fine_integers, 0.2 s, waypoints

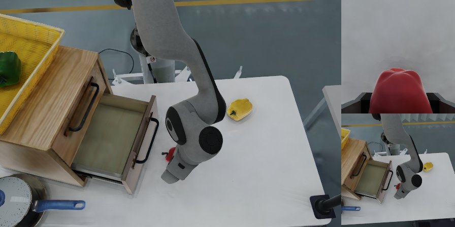R 647 47 65, -19 -28 -94, 78 -62 3, 54. Camera 981 12 997, -48 2 -88, 9 100 -2
64663,4651,6548,26455,12700,-4464,5433

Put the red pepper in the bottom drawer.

65211,5723,9216,26654,12769,-4672,5035
